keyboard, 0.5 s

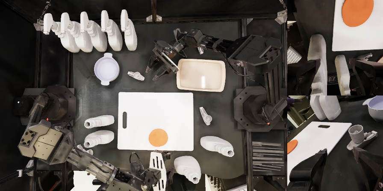R -19 795 149, -72 18 -67, -59 36 72, 47. L 61 726 -217, 46 88 16, -8 -14 99, 57. Camera 856, -7 100 7, 100 7 0

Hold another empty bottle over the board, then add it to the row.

R> a12 f8 w11 i8 e2 j8 L> d10 s15 k3 q2 l2
